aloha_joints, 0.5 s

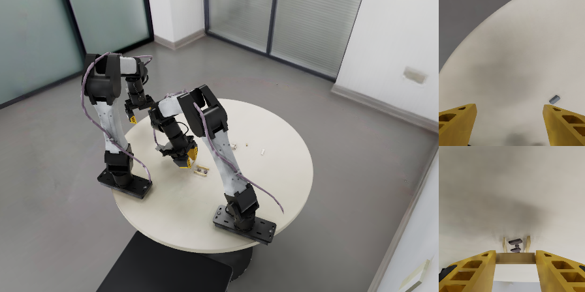R joints 64 124 89 -76 10 -24, 165 43 38, 0 -39 -92, 100 0 0, 39. L joints 18 97 67 -61 3 -31, 279 314 84, 0 -5 -100, 75 -66 3, 68. Camera -507 -349 877, 66 27 -70, 38 -93 0
[0.315, 1.691, 1.174, -1.070, 0.052, -0.535, 0.72, 1.115, 2.166, 1.554, -1.331, 0.177, -0.415, 0.41]

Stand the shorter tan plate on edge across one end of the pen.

[0.291, 1.717, 1.179, -1.060, 0.014, -0.500, 0.72, 1.120, 2.199, 1.586, -1.332, 0.200, -0.409, 0.36]
